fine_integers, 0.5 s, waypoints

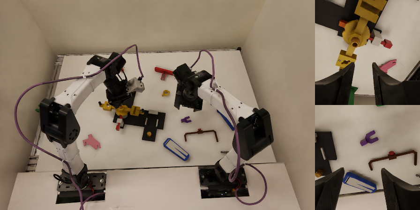R 281 -166 146, 32 -6 -94, -21 -98 -1, 63. L 311 148 156, -2 -22 -97, -98 -21 7, 31. Camera -169 -24 945, 51 -1 -86, -4 -100 -1
28093,-16626,14643,30518,-3178,5196,6300,31116,14812,15560,22946,-18474,1831,3074

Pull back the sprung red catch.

28156,-16574,14657,30569,-3040,5236,6338,27579,15221,14406,28999,-9768,1174,3050
